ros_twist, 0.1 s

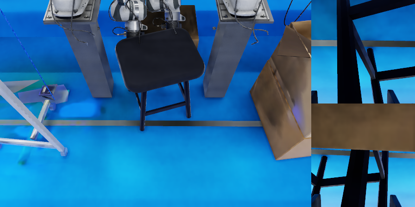R 12 -99 335, -67 -2 -74, 4 -100 0, 89. L -61 132 335, -64 1 -77, 0 -100 -1, 89. Camera -1012 -10 1449, 51 1 -86, 0 -100 -1

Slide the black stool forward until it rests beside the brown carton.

right_twist: {linear: {x: 0.000, y: 0.000, z: 0.000}, angular: {x: 0.00, y: 0.00, z: 0.00}}
right_gripper: {position: 0.089}
left_twist: {linear: {x: 0.001, y: 0.004, z: -0.001}, angular: {x: 0.00, y: 0.00, z: 0.00}}
left_gripper: {position: 0.089}
